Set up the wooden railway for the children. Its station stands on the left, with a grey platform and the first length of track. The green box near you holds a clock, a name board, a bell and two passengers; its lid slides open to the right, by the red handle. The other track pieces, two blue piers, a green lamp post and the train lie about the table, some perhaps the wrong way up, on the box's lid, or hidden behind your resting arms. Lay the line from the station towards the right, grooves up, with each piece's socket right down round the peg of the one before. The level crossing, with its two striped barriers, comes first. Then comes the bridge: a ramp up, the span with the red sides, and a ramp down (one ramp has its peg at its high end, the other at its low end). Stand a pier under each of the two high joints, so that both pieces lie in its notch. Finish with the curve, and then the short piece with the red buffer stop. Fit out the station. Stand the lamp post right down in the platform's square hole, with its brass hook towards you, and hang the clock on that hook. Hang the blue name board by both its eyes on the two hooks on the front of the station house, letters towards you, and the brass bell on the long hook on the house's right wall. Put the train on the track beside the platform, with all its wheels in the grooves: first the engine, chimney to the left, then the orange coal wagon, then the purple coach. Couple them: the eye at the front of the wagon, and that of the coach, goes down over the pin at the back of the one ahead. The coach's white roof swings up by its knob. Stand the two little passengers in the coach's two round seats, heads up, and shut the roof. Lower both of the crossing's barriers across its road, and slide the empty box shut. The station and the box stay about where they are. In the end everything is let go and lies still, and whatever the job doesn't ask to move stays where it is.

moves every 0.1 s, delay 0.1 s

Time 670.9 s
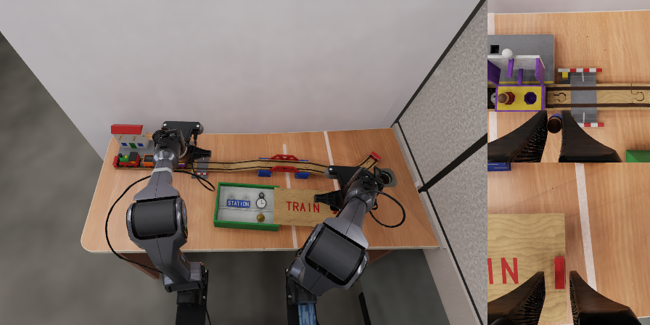C560 R573708332500598517600501494021 L454704374501593537600500499013

L484515511
L494506508
L498499507
L499497507
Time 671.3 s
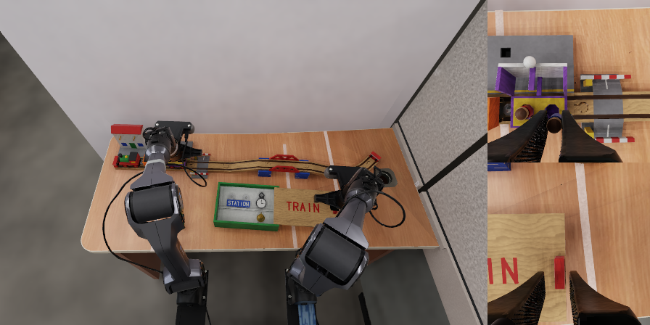C560 R573708332500598517600501494021 L449710377501594535600499498013

L500497506
L500497505
L500498504
L500499503
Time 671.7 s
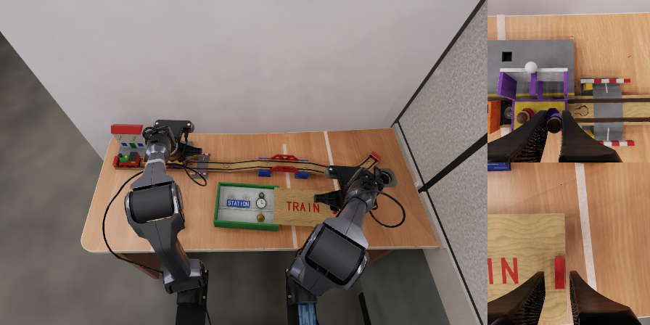C560 R573708332500598517600501494022 L449709378501593536600499498013

hold
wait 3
L498502500
L496504500
L496505500
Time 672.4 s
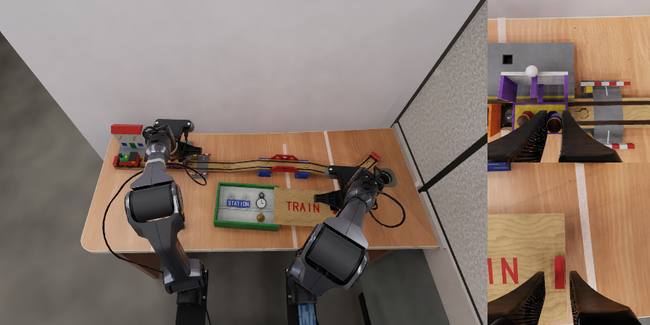C560 R573708332500598517600501494022 L448709379501593537600499498013

L497506500
L498508499
L499507498
L500505497
